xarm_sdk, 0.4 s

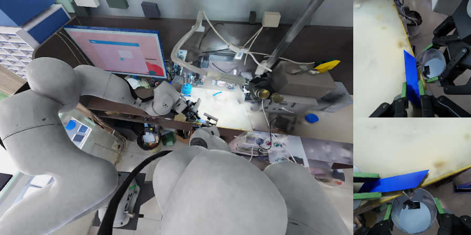R 368 -135 -11, 54 -22 -81, -37 -93 0, 69. L 423 -94 24, -22 -70 -68, -95 30 0, 22. Camera 64 3 724, 46 6 -88, 7 -100 -3
right.set_servo_cartesian([368.0, -134.5, -10.6, 179.8, -35.9, -21.5])
right.set_gripper_position(670)
left.set_servo_cartesian([423.5, -93.8, 24.1, 179.6, -47.0, -107.2])
left.set_gripper_position(209)

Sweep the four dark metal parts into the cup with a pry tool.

right.set_servo_cartesian([368.0, -134.5, -10.6, 179.8, -35.8, -21.5])
right.set_gripper_position(286)
left.set_servo_cartesian([420.4, -93.1, 24.1, 179.6, -47.0, -109.3])
left.set_gripper_position(2)
